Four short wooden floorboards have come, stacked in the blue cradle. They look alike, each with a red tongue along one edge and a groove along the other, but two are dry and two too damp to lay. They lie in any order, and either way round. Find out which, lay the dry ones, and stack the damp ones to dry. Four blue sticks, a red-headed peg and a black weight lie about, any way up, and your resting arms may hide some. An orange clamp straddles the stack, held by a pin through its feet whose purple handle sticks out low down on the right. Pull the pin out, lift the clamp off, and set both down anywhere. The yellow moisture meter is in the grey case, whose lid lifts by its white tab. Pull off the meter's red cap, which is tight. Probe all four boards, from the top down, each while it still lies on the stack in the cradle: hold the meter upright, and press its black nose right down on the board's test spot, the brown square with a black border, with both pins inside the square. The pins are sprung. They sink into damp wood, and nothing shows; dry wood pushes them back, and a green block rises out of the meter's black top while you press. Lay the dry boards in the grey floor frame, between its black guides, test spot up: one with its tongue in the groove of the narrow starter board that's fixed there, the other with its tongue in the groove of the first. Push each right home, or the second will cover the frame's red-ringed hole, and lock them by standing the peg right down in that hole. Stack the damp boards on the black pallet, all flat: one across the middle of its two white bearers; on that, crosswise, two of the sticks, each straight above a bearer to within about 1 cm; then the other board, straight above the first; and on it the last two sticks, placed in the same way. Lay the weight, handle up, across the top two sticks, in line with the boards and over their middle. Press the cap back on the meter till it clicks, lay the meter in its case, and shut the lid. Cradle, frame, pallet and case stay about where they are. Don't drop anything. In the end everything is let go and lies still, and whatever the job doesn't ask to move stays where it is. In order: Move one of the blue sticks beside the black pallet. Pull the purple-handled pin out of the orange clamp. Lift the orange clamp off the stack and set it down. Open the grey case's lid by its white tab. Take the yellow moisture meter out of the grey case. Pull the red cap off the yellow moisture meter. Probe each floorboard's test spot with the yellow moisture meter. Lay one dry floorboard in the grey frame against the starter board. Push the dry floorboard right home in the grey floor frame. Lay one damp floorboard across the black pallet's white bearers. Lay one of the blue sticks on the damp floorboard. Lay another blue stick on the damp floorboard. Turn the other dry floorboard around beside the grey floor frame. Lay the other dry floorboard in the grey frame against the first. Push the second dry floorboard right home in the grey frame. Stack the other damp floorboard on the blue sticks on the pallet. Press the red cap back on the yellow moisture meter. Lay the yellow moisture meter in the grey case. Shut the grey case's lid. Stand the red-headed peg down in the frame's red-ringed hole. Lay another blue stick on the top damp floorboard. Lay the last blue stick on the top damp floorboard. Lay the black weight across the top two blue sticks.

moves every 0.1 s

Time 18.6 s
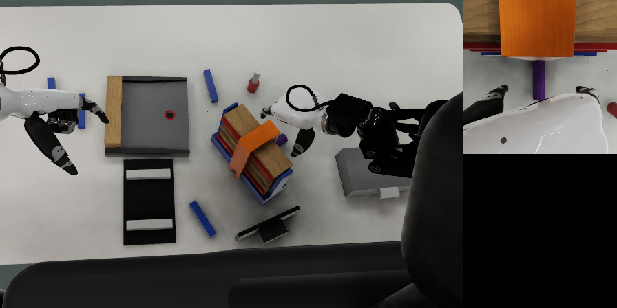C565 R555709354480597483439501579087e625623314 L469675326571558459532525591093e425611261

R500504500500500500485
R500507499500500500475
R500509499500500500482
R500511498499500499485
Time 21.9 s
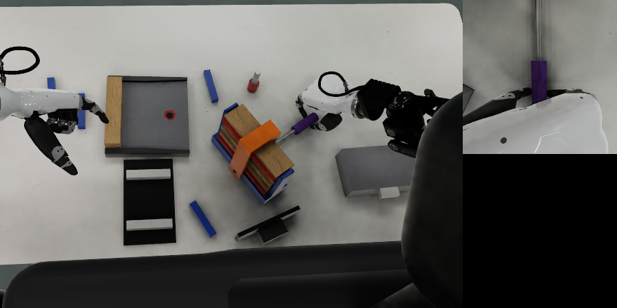C565 R573718368480597483439501579018e628626312 L469675326571558459532525591093e425611261

R502500502
R501500501500500500534
R500500501500500500534
R500500501500500500523
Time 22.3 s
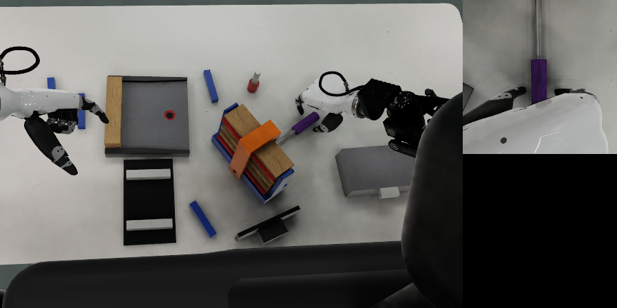C565 R573718368480597483439501579038e627626312 L469675326571558459532525591093e425611261

R500499501500500500506
hold
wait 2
R500496500500500500507
R500493500500500500507
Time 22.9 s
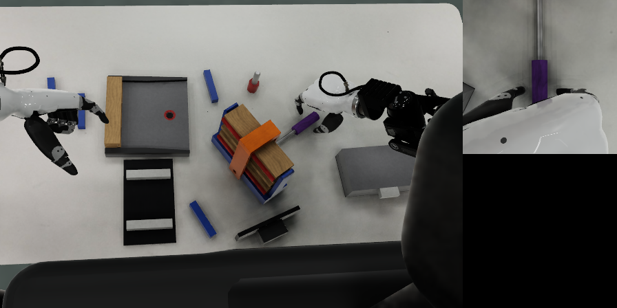C565 R573718368480596483439502579043e628625312 L469675326571558459532525591093e425611261

R500485501501500500514
R500479502501500500513
R500482502500500500511
R501487502500500500508
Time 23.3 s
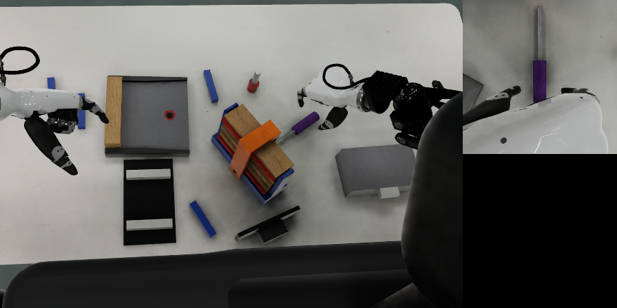C565 R573712368481597483438502579056e630621312 L469675326571558459532525591093e425611261

R500493501500500501505
R500497502
hold
hold
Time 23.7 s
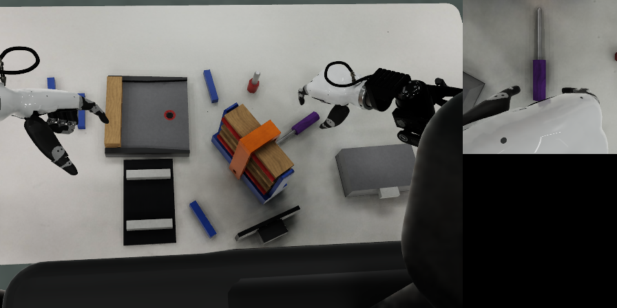C565 R573711368480596483438501579058e631620312 L469675326571558459532525591093e425611261

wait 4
R495495500500501501500e500498500
R480480498500503504500e500491502
R462461493498504509500e500483504
R450445486497503511500e499476504
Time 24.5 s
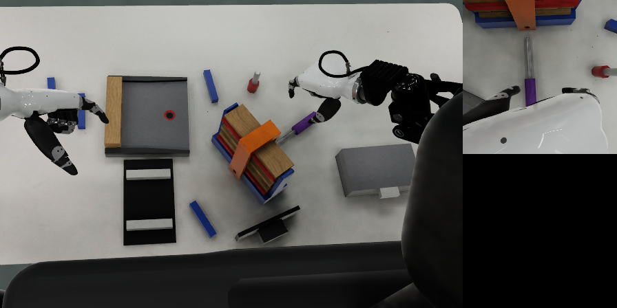C565 R563700366470594481443498582058e630616313 L469675326571558459532525591093e425611261

R447437476496501510500e499472504
R449436464494498509500e499470503
R458441456494496507500e499471501
R469450455495495503500e499474500
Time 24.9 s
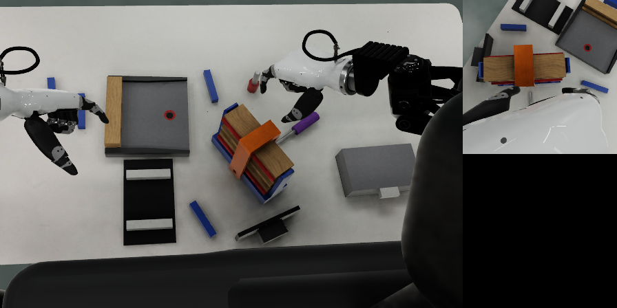C565 R543676351460587472442500581058e630605314 L469675326571558459532525591093e425611261

R480463460497495501500e499479499
R489478474499496500500e500487499
R497492490e500495500
R500498498
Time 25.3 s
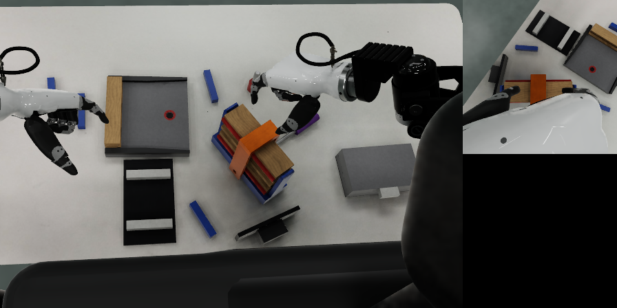C565 R539668342461586468439501579058e630600314 L469675326571558459532525591093e425611261

hold
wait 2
R500506499
R501513500
R501526498
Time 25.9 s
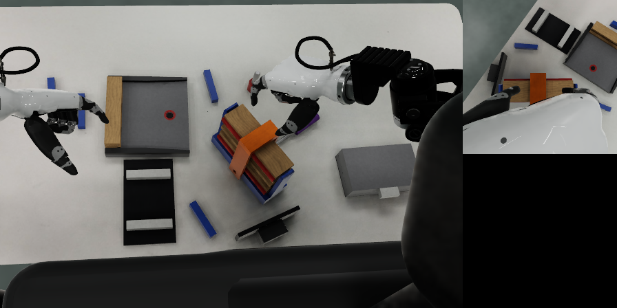C565 R539671342461587469439500579058e630602314 L469675326571558459532525591093e425611261

R501535498
R500525497
R500523497
R499529499
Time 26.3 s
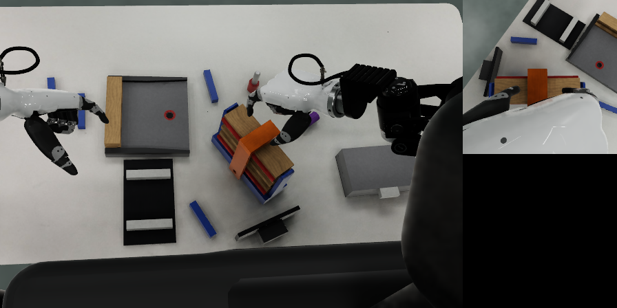C565 R540682342461587469439500579058e628607315 L469675326571558459532525591093e425611261

R501527497
R500517498
R499508499499499500460
R500504498499499500460
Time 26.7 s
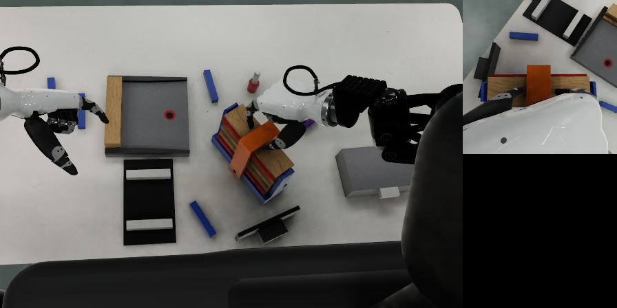C565 R540687342461586468438501579035e627611315 L469675326571558459532525591093e425611261

R500502499500500500465
R500502499500500500475
R500502499500500500475
R500502499500500500475
R500496499
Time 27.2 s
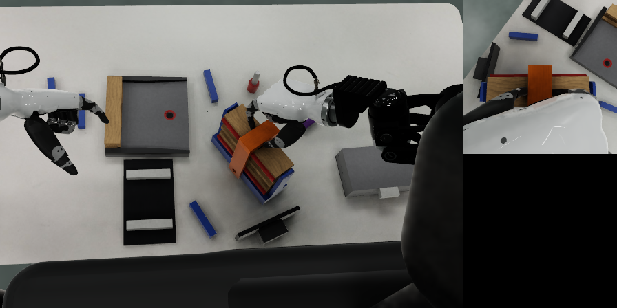C565 R540687342461586468438501579031e627611315 L469675326571558459532525591093e425611261

R500490499
R500476500
R499465502
R499461503
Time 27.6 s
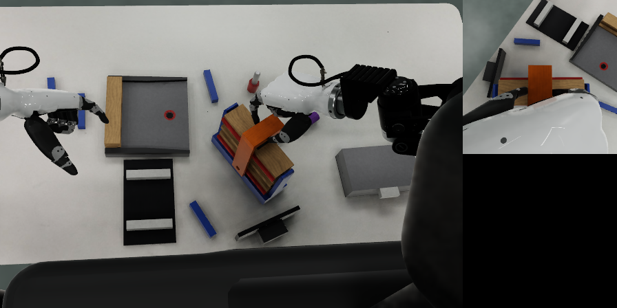C565 R540678341461586467438502579031e629606314 L469675326571558459532525591093e425611261

R499461502
R499460503
R499460503
R502461506e503474494
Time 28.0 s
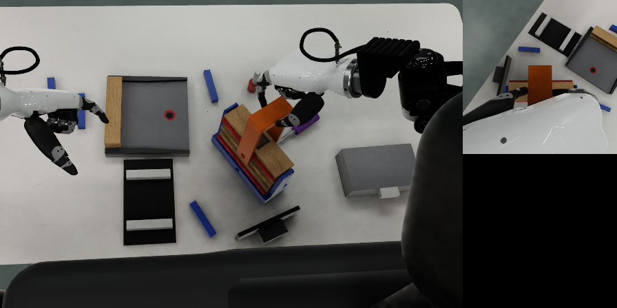C565 R540665341461586467438502579031e631598313 L469675326571558459532525591093e425611261

R504462509e503474493
R508467517
R512471523
R510481518
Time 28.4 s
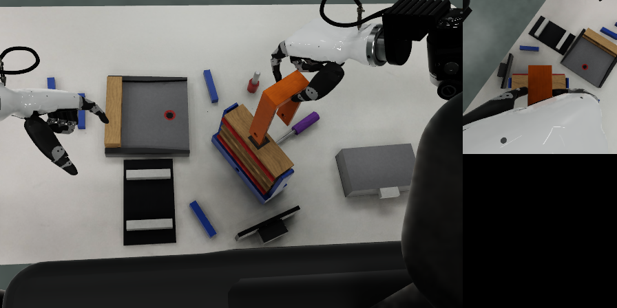C565 R544652347462586467438502578031e633590310 L469675326571558459532525591093e425611261

R505490511
R502494507
R503494508
R502495506
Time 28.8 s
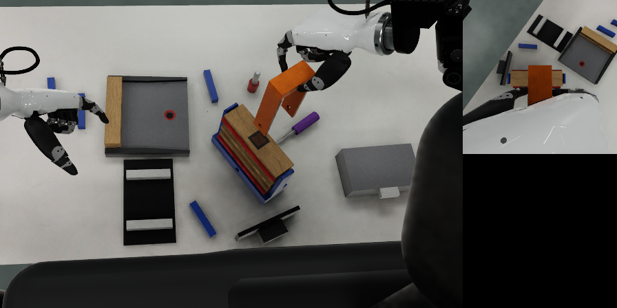C565 R545650349461586468438502578031e633590310 L469675326571558459532525591093e425611261

R500496503
R499497501
R499497501
R499497501
R499497501
R500498501
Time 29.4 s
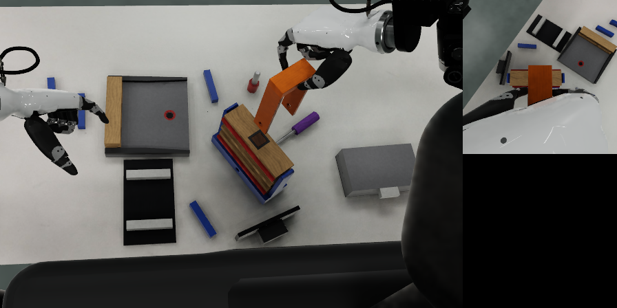C565 R545650350461586468438501579031e633590310 L469675326571558459532525591093e425611261

hold
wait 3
R499500504e499501501
R499499514502502501490e497506503
R499500528503504502490e496512506
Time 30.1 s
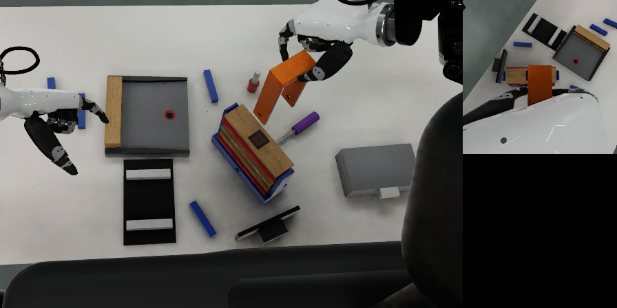C565 R545649353460587470439499579031e633590310 L469675326571558459532525591093e425611261

R501503539503507503490e494519508
R504506547503510504490e493524509
R509512552503512504490e492528509
R517519555502513503490e491532508
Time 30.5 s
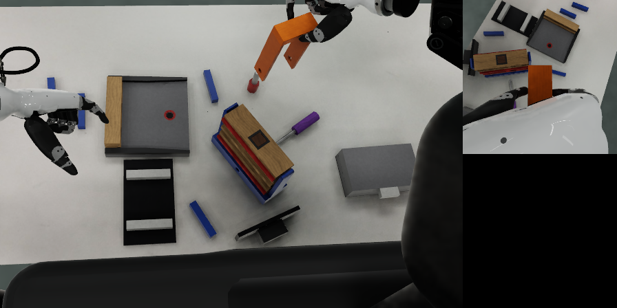C565 R547649373452586482451490587031e631599313 L469675326571558459532525591093e425611261

R525527553500515502490e491535506
R533536547497517501490e491536503
R538544538495517501490e491535501
R541550529494516500490e492533499
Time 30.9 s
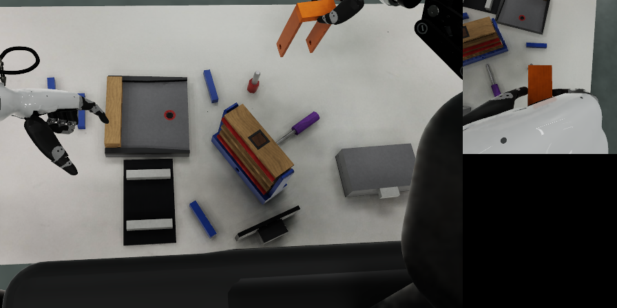C565 R561661394448585494473490596031e627613315 L469675326571558459532525591093e425611261

R541552519494514498490e493530497
R535548509493512498490e494525497
R527539502494509499490e495519497
R515525499496505499490e497512498
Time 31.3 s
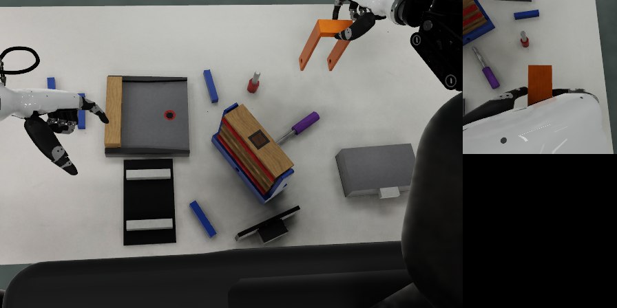C565 R577679400449586497491498600031e625623314 L469675326571558459532525591093e425611261

R505512499e497506499
R499504498
R498503498
R499503498
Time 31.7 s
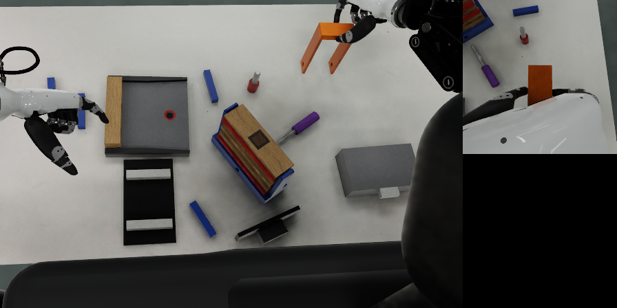C565 R579682400450586496492500600031e624624314 L469675326571558459532525591093e425611261

R499502498
R499502498
R499502499
hold
hold
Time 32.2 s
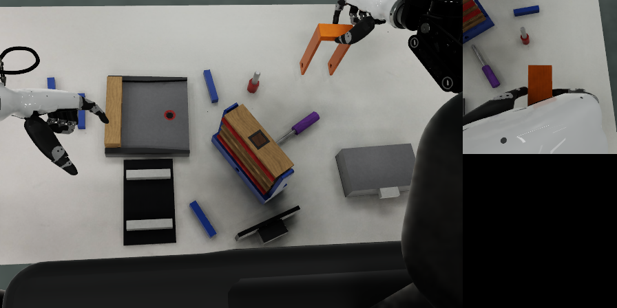C565 R578682400450586496492500600031e624624314 L469675326571558459532525591093e425611261

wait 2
R500504499
R501507499
R501510499
R500512500
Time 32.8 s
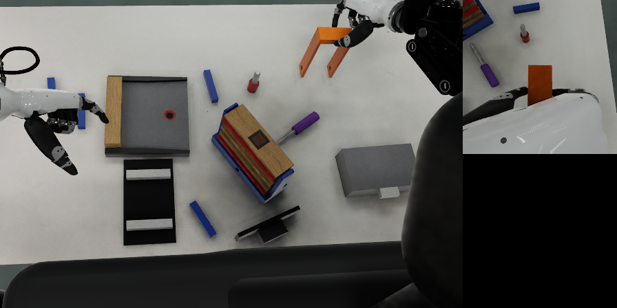C565 R579684399450586496492500600031e624625313 L469675326571558459532525591093e425611261

R500510499
R500506499
R500502500500499501534
R500501501500499501534
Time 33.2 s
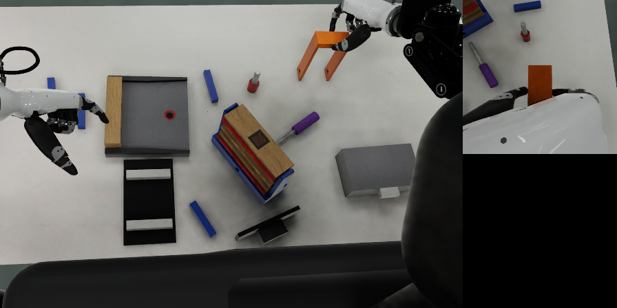C565 R578687399449586495491500600032e623626313 L469675326571558459532525591093e425611261

R501500501500500500524
R500500500500500499506
hold
R498499500
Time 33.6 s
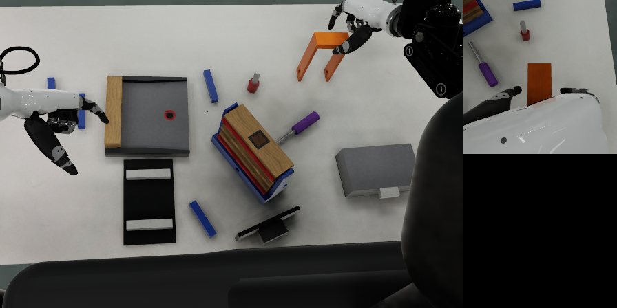C565 R579687399449586495491500600053e623626313 L469675326571558459532525591093e425611261

hold
R499496500
R500492500
R501484501
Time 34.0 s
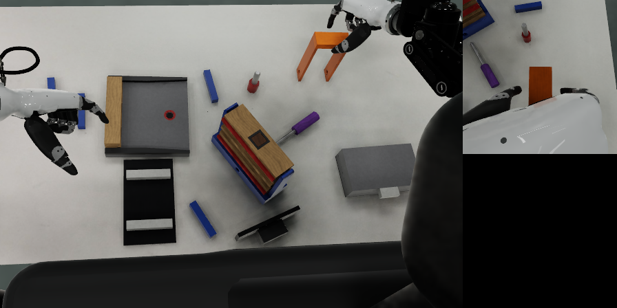C565 R578685399450586495491501600053e623625313 L469675326571558459532525591093e425611261

R502478502
R501481502
R502487501
R502493501
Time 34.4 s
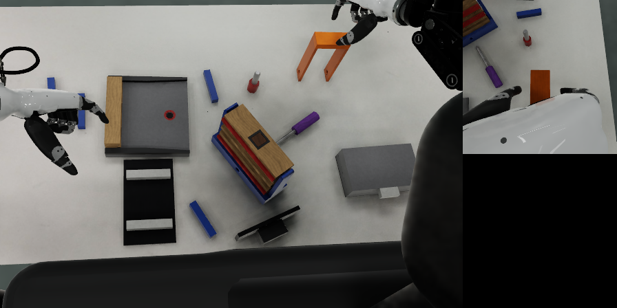C565 R578679399450586495491500600053e625623314 L469675326571558459532525591093e425611261

R502496501
R501499501
hold
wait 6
R500499499501499499500e502499500
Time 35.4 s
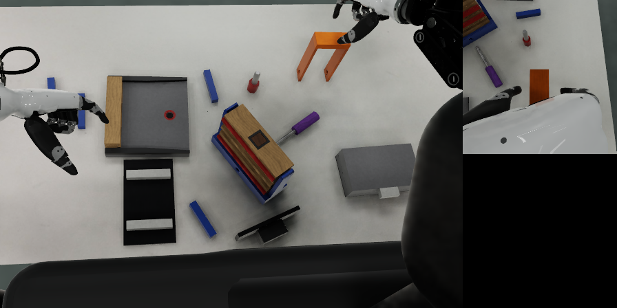C565 R578679399450586495491500600053e626622314 L469675326571558459532525591093e425611261

R498496497502495496500e504496500
R496494493504490492500e506491500
R494492488506484488500e509487500
R495494482507480484500e512483499
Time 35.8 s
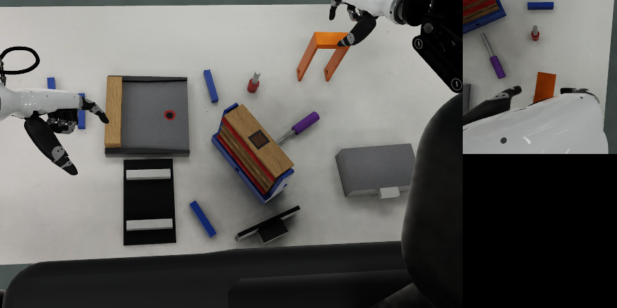C565 R577677396460591494477497597053e627620314 L469675326571558459532525591093e425611261

R498498474506478482500e513480498
R502504467504475480500e515478497
R509511459502474478500e515476496
R517517451500474477500e516475494
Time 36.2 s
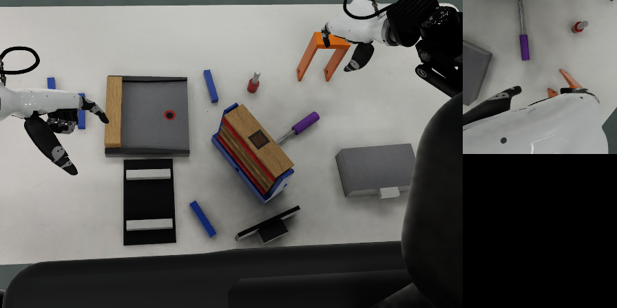C565 R577679383491599490444503583053e633611313 L469675326571558459532525591093e425611261

R525522444497474478500e517475492
R533524439494475479500e516475490
R539523435492477480500e515476489
R541521433490479482500e515478488
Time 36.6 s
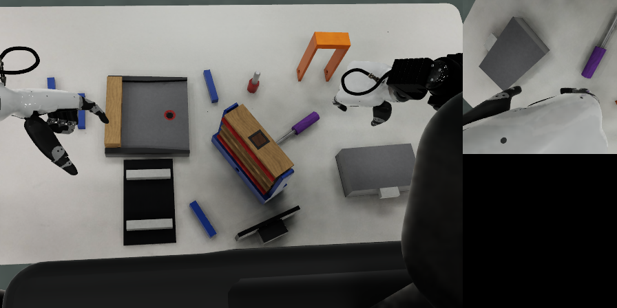C565 R589689358526595486423530556053e639601309 L469675326571558459532525591093e425611261

R541518433488482484500e513481488
R539513436488485487500e512483488
R534508442489488490500e511486488
R527505450490491493500e509489490
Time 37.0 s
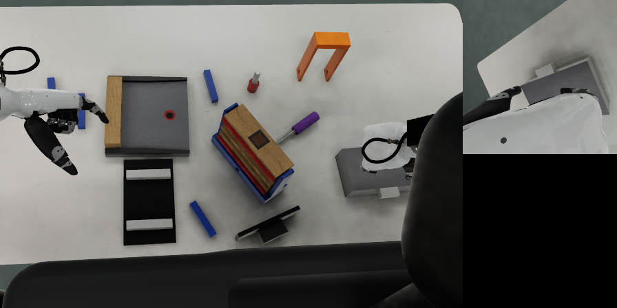C565 R606696329550584479421554529053e644594304 L469675326571558459532525591093e425611261

R520503462492493495500e506492492
R511501477496496497500e504495495
R504500491e502498498
R502500497
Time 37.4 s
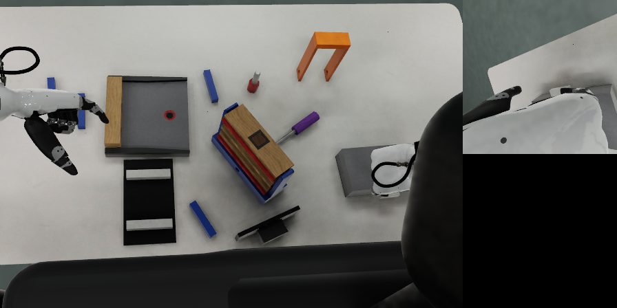C565 R610696321554581477422558522053e646592302 L469675326571558459532525591093e425611261

hold
hold
hold
hold
hold
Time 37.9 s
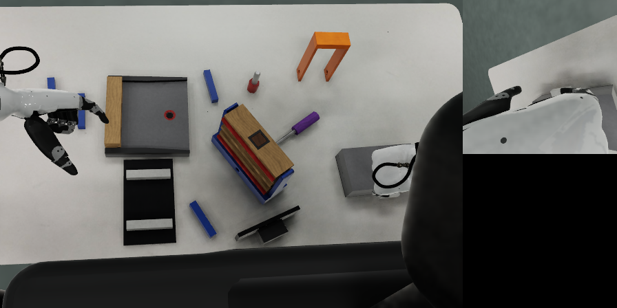C565 R610696321554581477422558522053e646592302 L469675326571558459532525591093e425611261

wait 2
R500506500
R500513500
R500525499499500500496
R500534499
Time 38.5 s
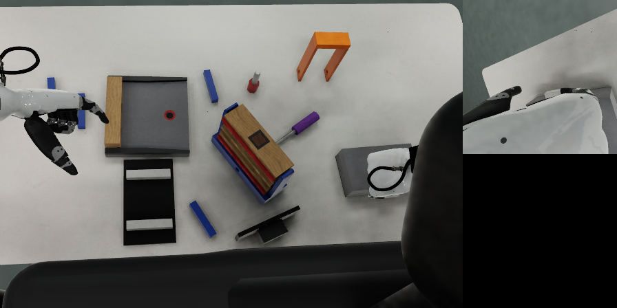C565 R610703321553582477421558522053e644596304 L469675326571558459532525591093e425611261

R502533500
R504530501
R508517507
R512506511
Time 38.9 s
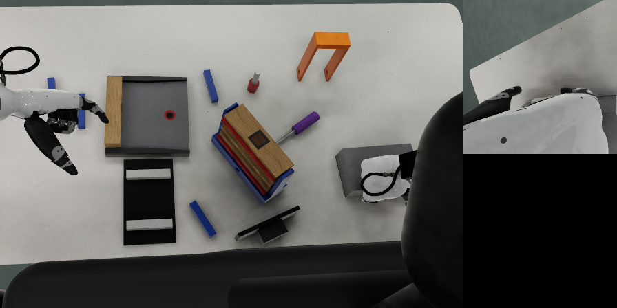C565 R612712323553581477421558522053e642602307 L469675326571558459532525591093e425611261

R508488511500502501500
R504475508501504502500
R499470509502505504500
R499470511502506504500
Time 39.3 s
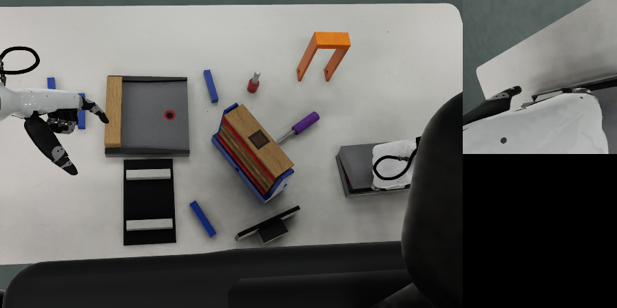C565 R613704326550583475421555525053e645597304 L469675326571558459532525591093e425611261

R498471516502506504500
R498473519502506504500
R497477524502506504500
R497480527502506504500
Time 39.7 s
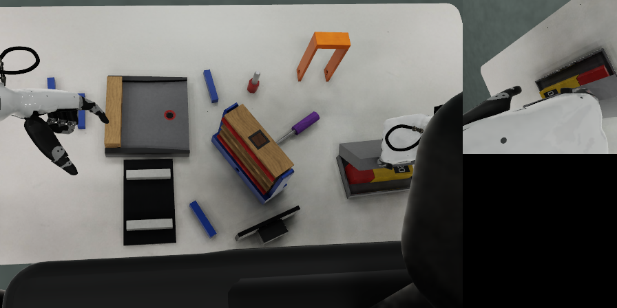C565 R612694333543586472420550533053e648591300 L469675326571558459532525591093e425611261

R496484529503506504500
R496487530503506504500
R495492531502505504500
R494496532502505504500
